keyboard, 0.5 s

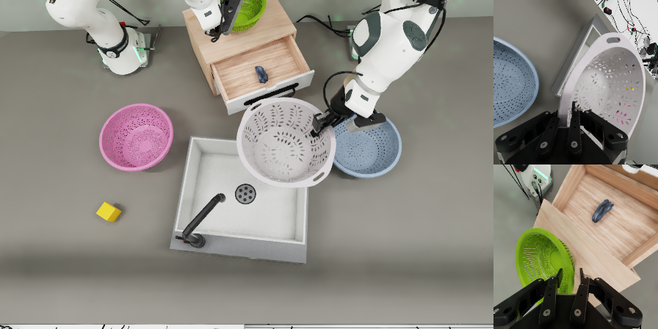R -100 761 777, 21 89 39, -42 45 -79, 41. L 180 794 386, -43 88 -19, -80 -47 -37, 15. Camera 1026, -3 94 34, 100 4 0

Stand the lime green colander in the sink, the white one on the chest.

R> x1 L> x15
